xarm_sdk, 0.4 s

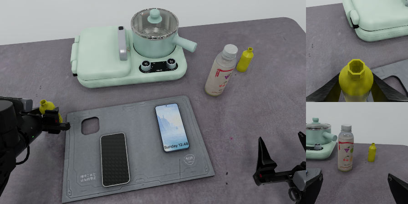R 242 -305 163, 100 -2 -7, -2 -100 5, 88. L 429 224 112, 83 -20 -52, -24 -97 0, 36. Camera 74 0 607, 57 -8 -82, -14 -99 0
right.set_servo_cartesian([242.0, -305.3, 163.2, 144.9, -85.3, 33.8])
right.set_gripper_position(850)
left.set_servo_cartesian([428.8, 224.4, 111.6, 180.0, -58.6, -13.7])
left.set_gripper_position(346)

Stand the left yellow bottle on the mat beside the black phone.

left.set_servo_cartesian([375.6, 186.1, 115.4, 179.9, -59.0, -20.4])
left.set_gripper_position(0)
